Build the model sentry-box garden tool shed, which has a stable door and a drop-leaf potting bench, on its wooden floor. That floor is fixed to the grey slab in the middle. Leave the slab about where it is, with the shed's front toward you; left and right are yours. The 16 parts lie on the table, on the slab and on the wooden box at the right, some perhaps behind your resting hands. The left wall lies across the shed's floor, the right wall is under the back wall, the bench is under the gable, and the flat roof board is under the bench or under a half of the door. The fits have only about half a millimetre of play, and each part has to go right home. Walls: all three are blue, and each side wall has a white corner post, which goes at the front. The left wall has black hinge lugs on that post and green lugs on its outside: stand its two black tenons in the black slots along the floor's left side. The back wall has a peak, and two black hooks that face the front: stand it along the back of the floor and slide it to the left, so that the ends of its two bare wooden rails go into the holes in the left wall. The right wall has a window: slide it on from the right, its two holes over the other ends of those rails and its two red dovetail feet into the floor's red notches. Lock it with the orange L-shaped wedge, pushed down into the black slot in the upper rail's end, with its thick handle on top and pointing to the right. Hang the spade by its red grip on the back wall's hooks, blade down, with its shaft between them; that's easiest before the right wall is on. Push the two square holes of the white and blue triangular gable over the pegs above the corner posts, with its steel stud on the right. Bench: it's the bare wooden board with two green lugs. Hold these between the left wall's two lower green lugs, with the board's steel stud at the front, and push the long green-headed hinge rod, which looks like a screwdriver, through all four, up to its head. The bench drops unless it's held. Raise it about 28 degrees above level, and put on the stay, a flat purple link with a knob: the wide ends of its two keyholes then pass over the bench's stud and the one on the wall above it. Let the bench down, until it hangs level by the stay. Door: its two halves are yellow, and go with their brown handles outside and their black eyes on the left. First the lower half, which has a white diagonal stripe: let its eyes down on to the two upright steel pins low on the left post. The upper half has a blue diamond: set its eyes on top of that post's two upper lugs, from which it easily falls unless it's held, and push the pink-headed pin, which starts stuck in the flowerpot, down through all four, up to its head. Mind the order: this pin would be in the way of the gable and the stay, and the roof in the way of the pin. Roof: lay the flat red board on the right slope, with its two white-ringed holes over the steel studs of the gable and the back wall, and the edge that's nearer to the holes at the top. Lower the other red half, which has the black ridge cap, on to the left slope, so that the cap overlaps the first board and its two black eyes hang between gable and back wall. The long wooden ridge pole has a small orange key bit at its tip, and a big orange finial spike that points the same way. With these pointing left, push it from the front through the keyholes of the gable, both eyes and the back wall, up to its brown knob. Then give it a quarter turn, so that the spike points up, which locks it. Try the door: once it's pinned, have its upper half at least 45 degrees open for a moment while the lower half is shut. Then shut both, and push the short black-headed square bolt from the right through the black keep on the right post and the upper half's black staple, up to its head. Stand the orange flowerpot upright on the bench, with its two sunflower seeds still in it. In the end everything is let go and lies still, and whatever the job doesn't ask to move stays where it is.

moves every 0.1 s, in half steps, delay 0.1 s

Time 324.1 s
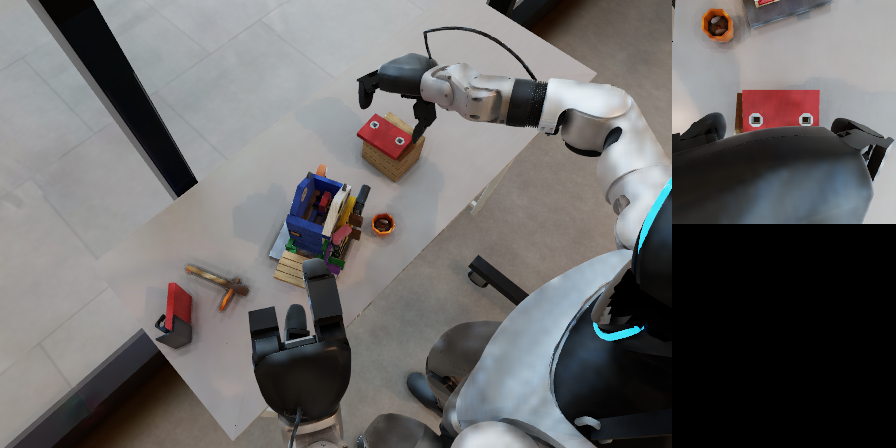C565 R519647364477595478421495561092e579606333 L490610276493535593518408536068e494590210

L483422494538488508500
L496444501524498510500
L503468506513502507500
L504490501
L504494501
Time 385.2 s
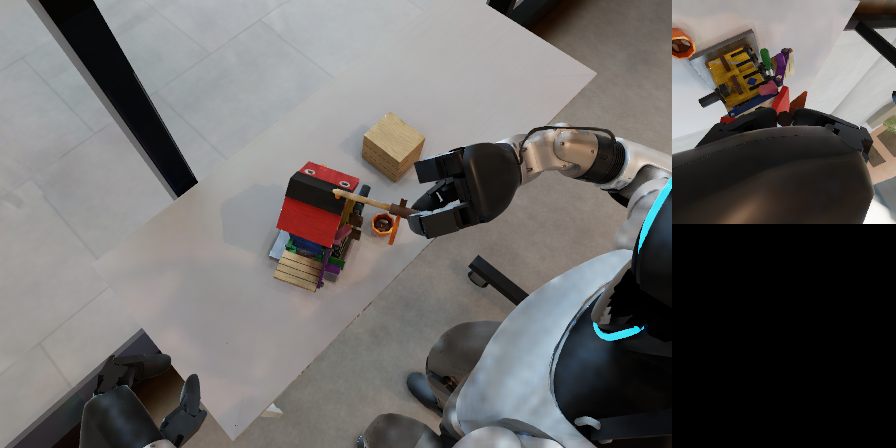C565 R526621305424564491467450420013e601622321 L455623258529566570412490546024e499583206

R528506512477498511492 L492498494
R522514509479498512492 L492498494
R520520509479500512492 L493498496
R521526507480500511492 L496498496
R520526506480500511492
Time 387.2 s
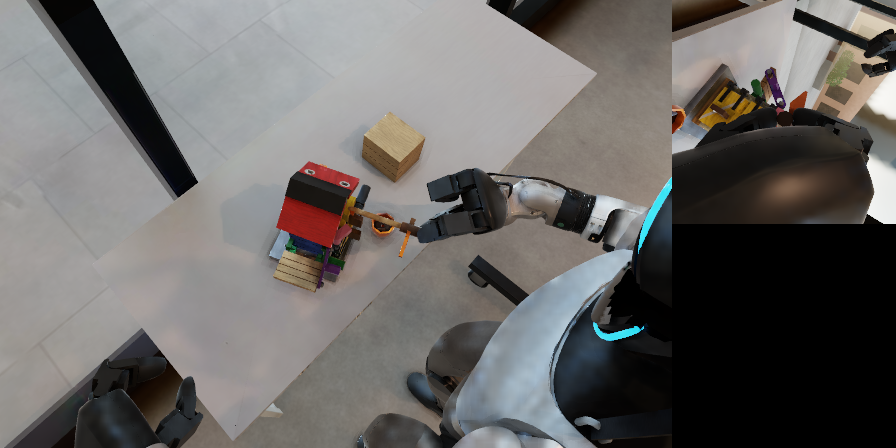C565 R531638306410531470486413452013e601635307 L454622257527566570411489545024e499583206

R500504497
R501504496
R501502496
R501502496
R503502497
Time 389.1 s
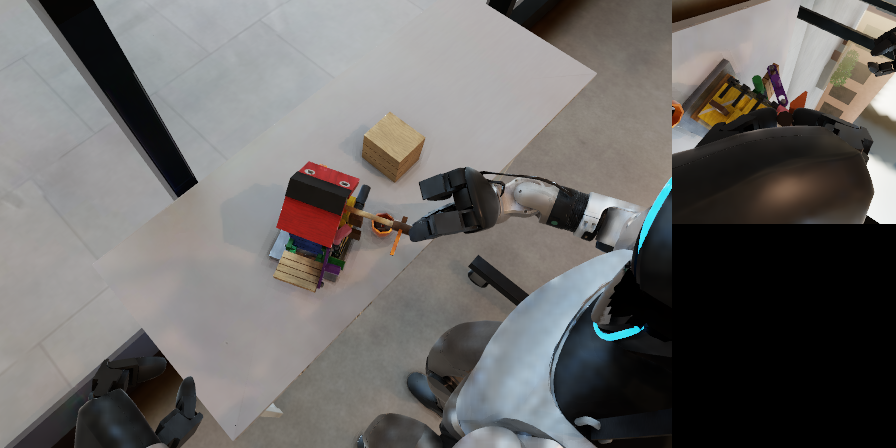C565 R528638307410533472485415450013e599635308 L454622257527566570411489545024e499583206

R486500505
R483500505
R486500505
R487500507
R484500507
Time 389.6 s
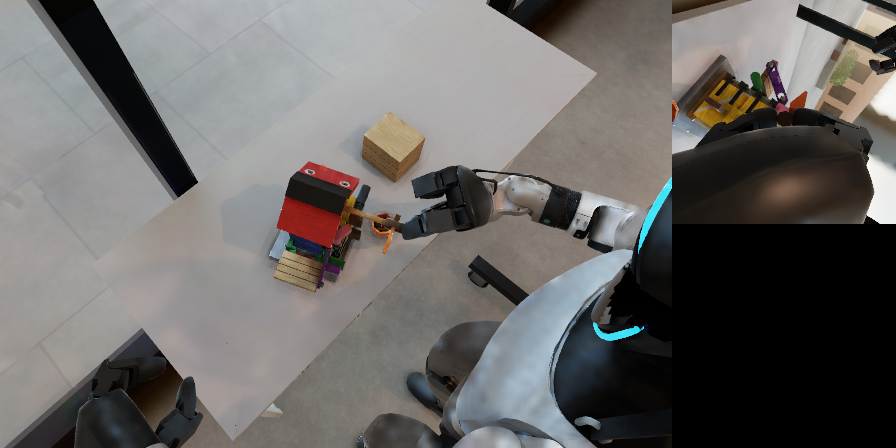C565 R526638308410532472485415450013e597636309 L454622257527566570411489545024e499583206

R486500505
R486500505
R484500507
R487500507
R487500507
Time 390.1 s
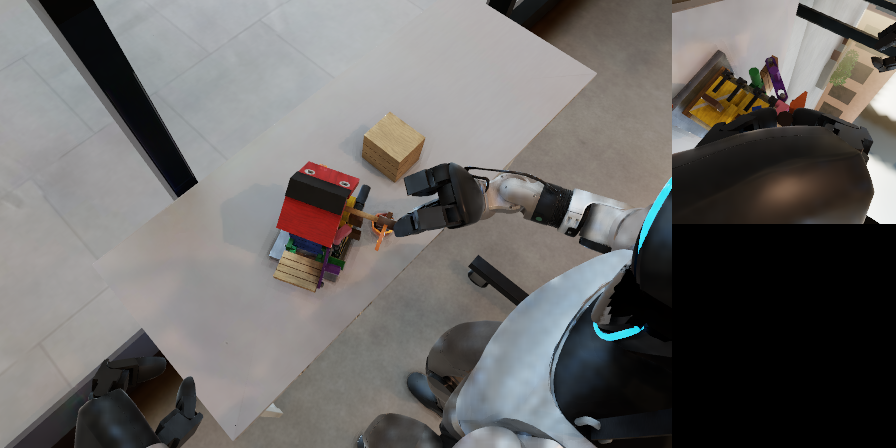C565 R523638309410532472485415450013e594636310 L454622257527566570411489545024e499583206

R484500507
R484500507
R484500507
R484500507
R484500507
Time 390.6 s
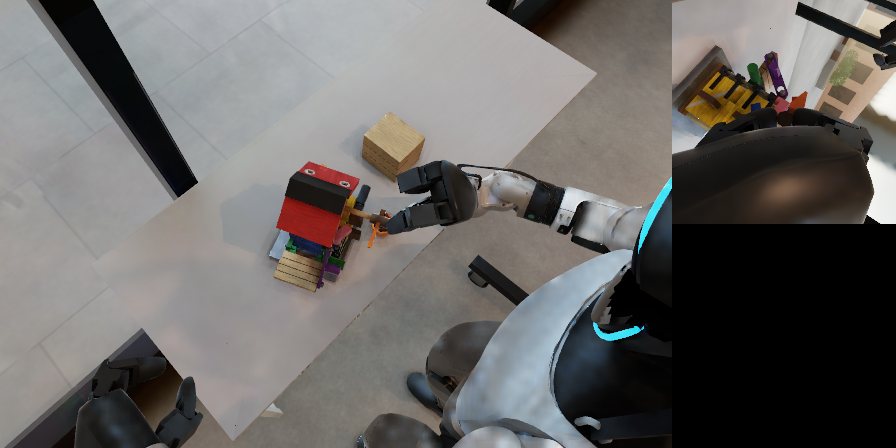C565 R521638310410532472485415450013e592636311 L454622257527566570411489545024e499583206

R484500507
R483500508
R483500508
R483500508
R483500508
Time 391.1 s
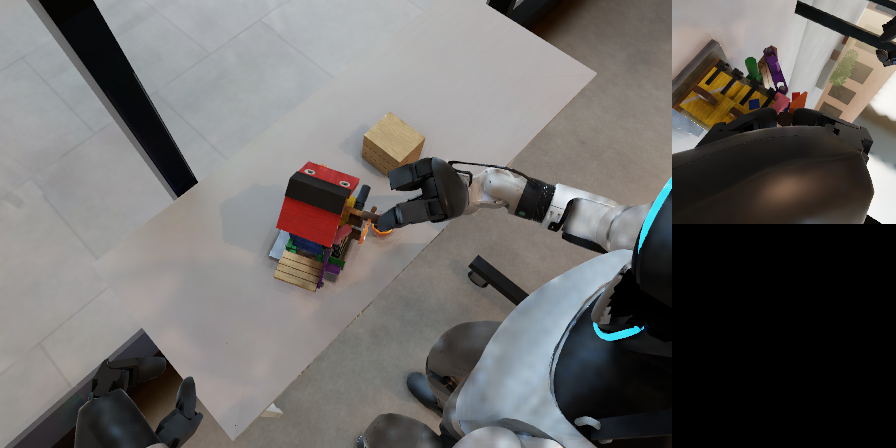C565 R518638311410532471485414450013e589636312 L454622257527566570411489545024e499583206

R484500507
R483500508
R481500507
R483500508
R483500508
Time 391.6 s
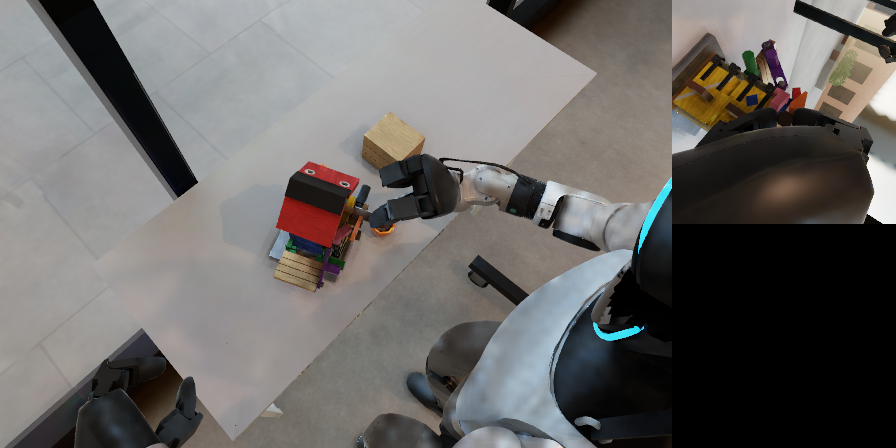C565 R515638312410532471485414451013e586636313 L454622257527566570411489545024e499583206

R480500508
R481500507
R483500508
R483500508
R483500508
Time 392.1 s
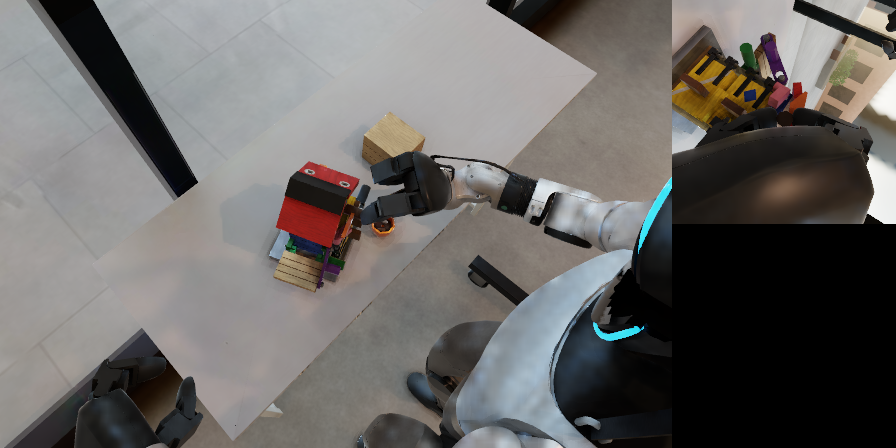C565 R512638313410532471485414451013e583636314 L454622257527566570411489545024e499583206

R489500505
R493500504
R496498501
R496498501
R496498501
R496498501
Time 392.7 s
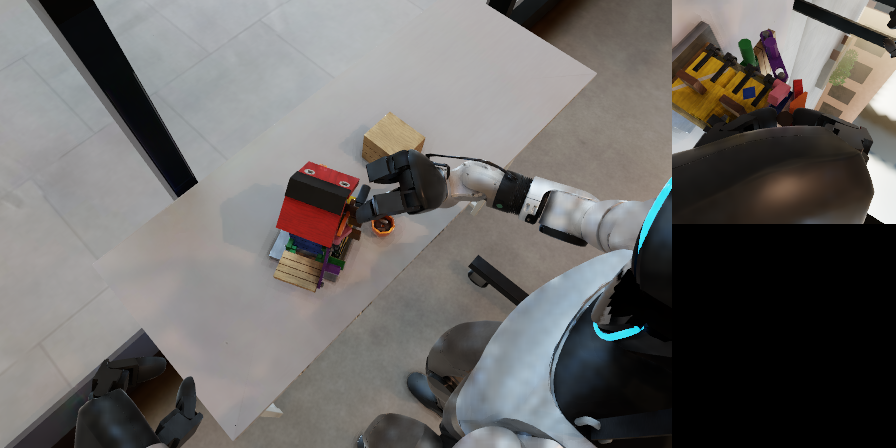C565 R511638314410532471485414451013e581636315 L454622257527566570411489545024e499583206

R496498501
hold
hold
hold
R500500500486504508492
R500500500471506516492
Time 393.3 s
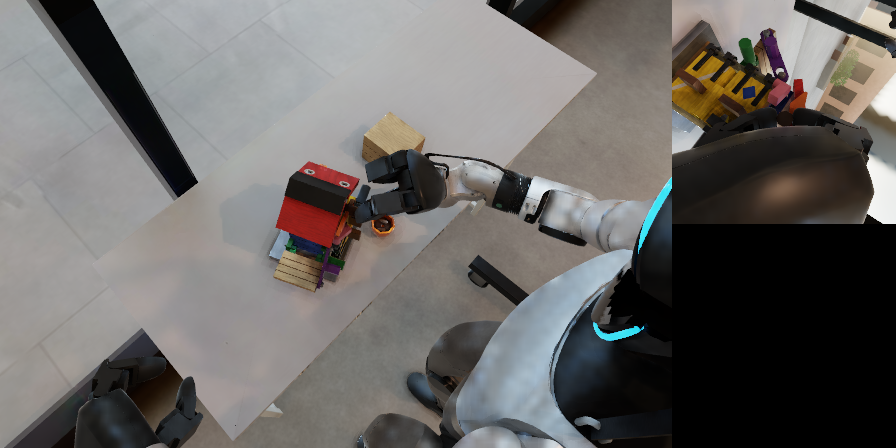C565 R510638314410532471485414451013e581636314 L454622257527566570411489545024e499583206

R501500501453512523492
R501500501443514527492
R501500501439516529492
R503502500439514529492
R503502500437516527492
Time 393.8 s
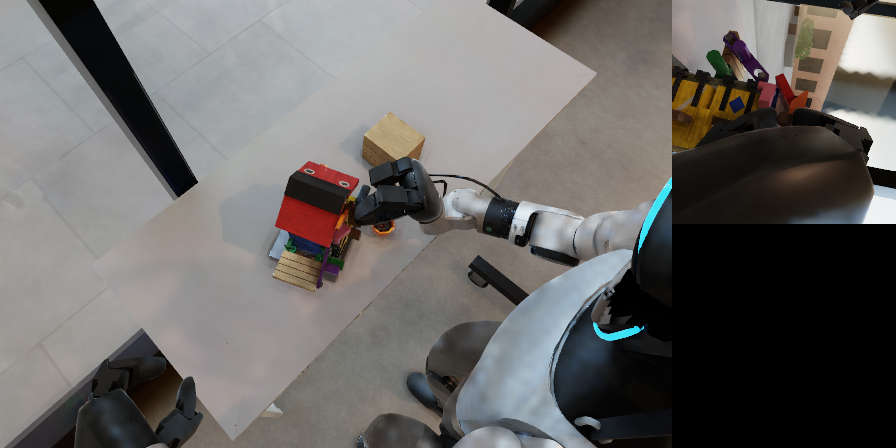C565 R510638314404505473499401486013e577640307 L454622257527566570411489545024e499583206

R503502500435514524492
R501500501435516522492
R501500499436514520492
R503500500459510515492
R503502500481504507492e493504476
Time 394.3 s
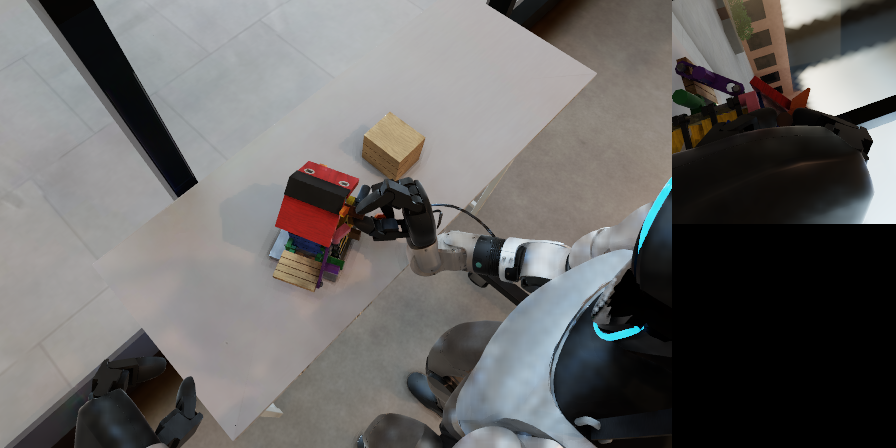C565 R510637314403478489517407532013e574643297 L454622257527566570411489545024e499583206

Re496502487
R501500496
R501502496
R501502496
R500502494
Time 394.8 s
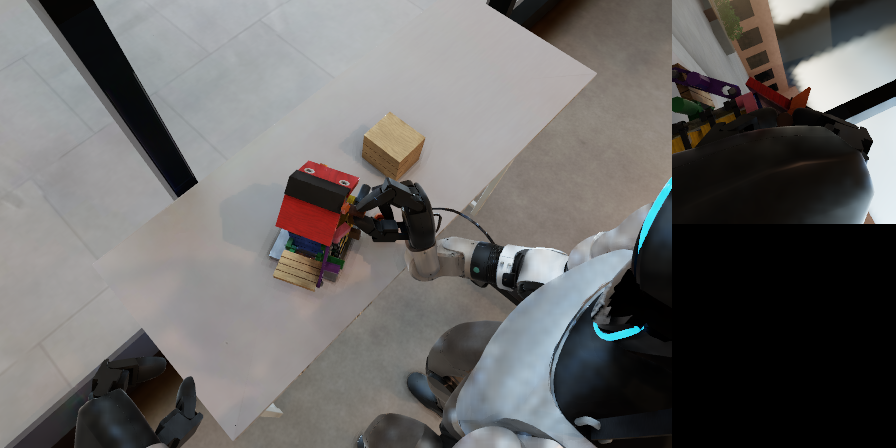C565 R510637314403476492520409537013e573644295 L454622257527566570411489545025e499583206

R500500494
hold
hold
hold
hold
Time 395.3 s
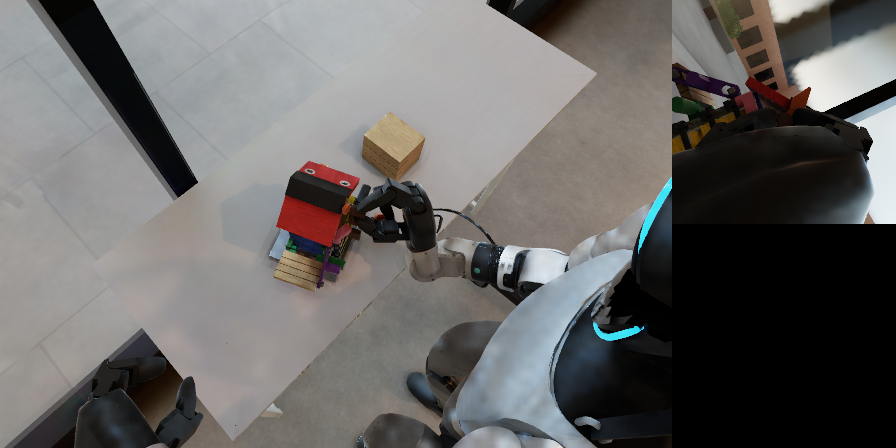C565 R510638314403476492520409536012e573644295 L454622257527566570411489545025e499583206

R500500500500500500523
R499500501500500500523
R499500501523500492515
R499500501543500484511
R499498499557500478508
R499494499560500478506
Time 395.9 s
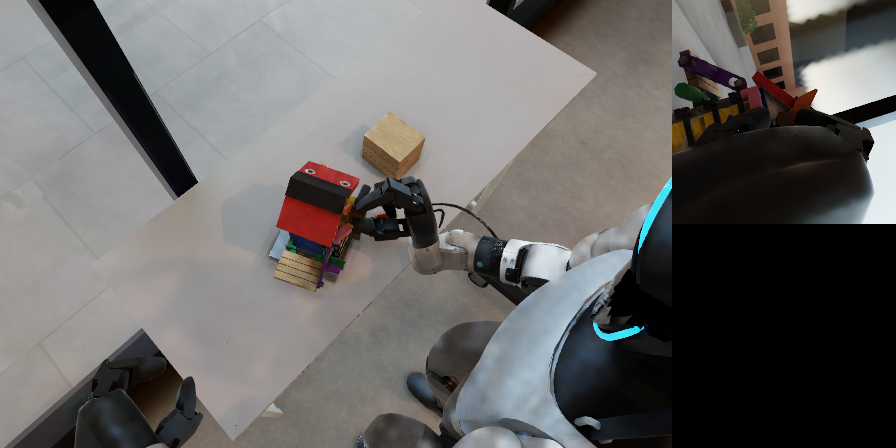C565 R510638314402484489513403522023e575643297 L454622257527566570411489545025e499583206

R499494499563500478505
R499496501563500478505
R499496501540500487474
R497494500518502496473e501500499
R499494501504502501483e496502493
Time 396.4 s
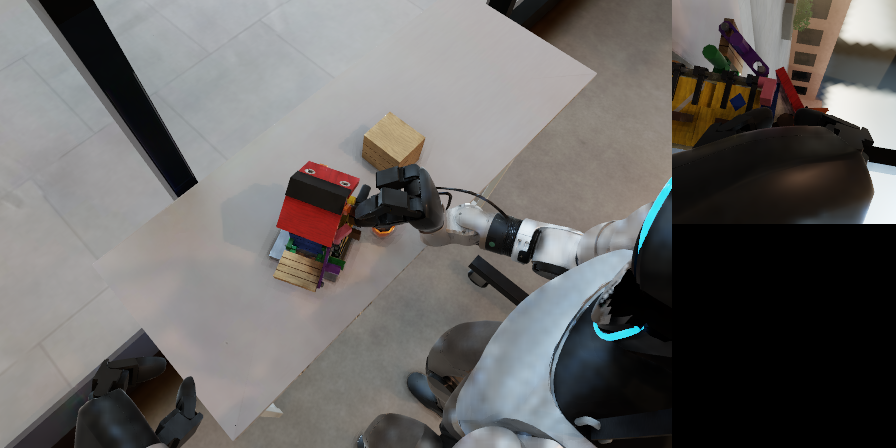C565 R510639313401505486498402483016e579642303 L454622257527566570411489545025e499583206

R501498504501502499491
R501498504500500500491
R501496504500500500491
R501498504484500507491
R501498504470500512491
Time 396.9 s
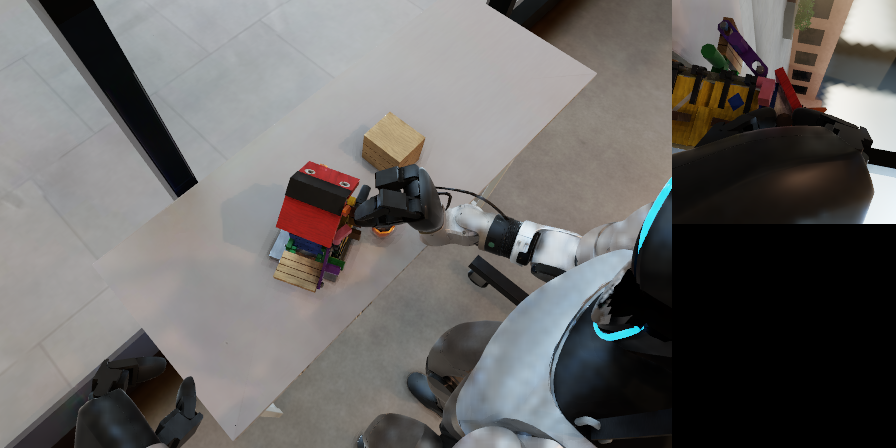C565 R510638313401505486498402482013e578643301 L454622257527566570411489545025e499583206

R501500504452500519491
R501500504444500523491
R501500504440500524491
R501500504437500524491
R501500504459500515491
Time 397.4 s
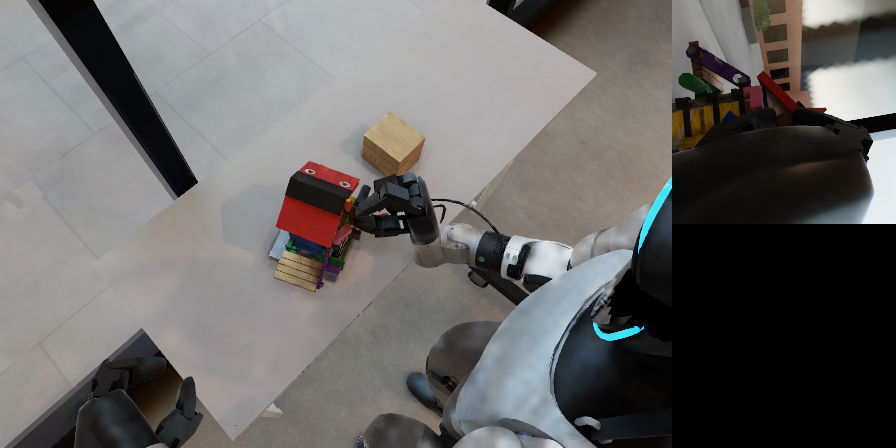C565 R510638313402485488512402518013e575644297 L454622257527566570411489545025e499583206

R501502504481500507491
hold
hold
hold
hold
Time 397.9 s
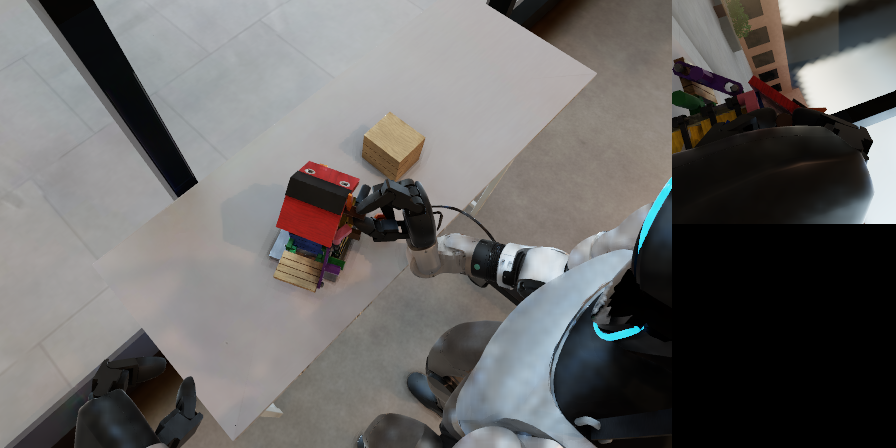C565 R510638314403479490517406530013e573644295 L454622257527566570411489545025e499583206

R501500501500500500524
R501500501500500500524
R500500500500500500515
R499500499500500500511
R499500499500500500508
R499500499500500500506
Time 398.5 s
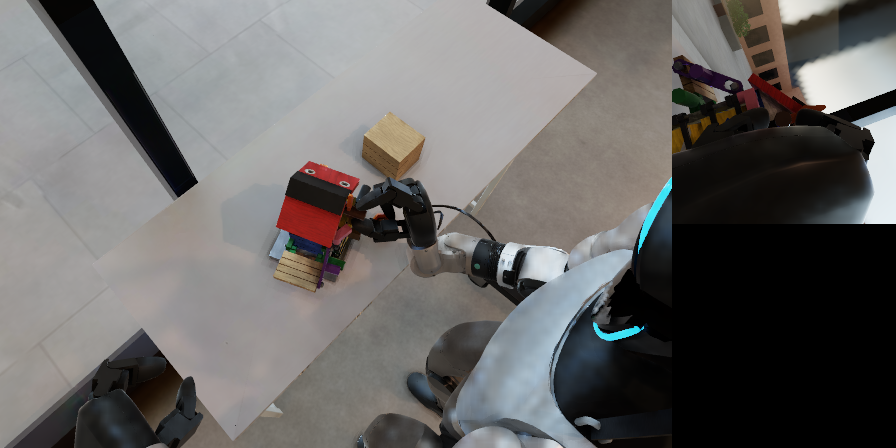C565 R510638314403479490517406530025e573644295 L454622257527566570411489545025e499583206

R500500497500500500505
R500500497500500500505
R500500500500500500505
R507500496
R514500492
R530498485503498497500
R543498481504498496500
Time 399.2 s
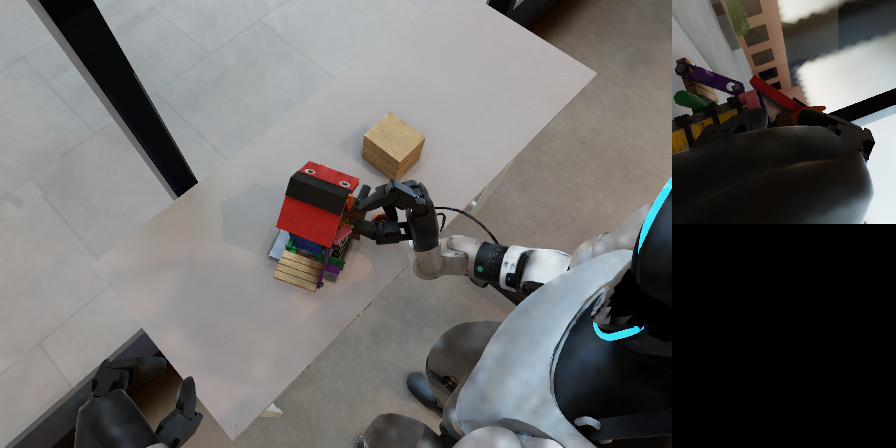C565 R512638313403479491517406531027e575644294 L454622257527566570411489545025e499583206

R550502480522496482500
R550502482537494472500
R541508488559490454514
R537516495570488443514
R530522505576488435519
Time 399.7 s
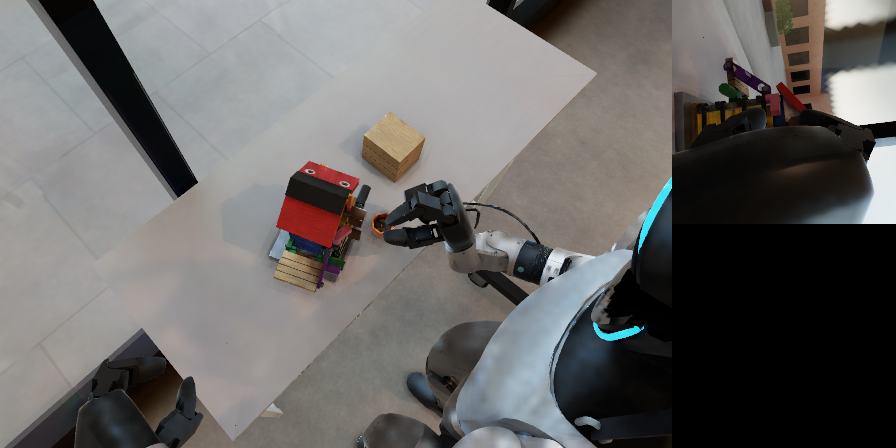C565 R522640310402505483494400507031e589644293 L454622257527566570411489545025e499583206

R527526513578490433516
R518530519579490435519
R515534527579490435516
R509538536579492435513
R504538541579492435510
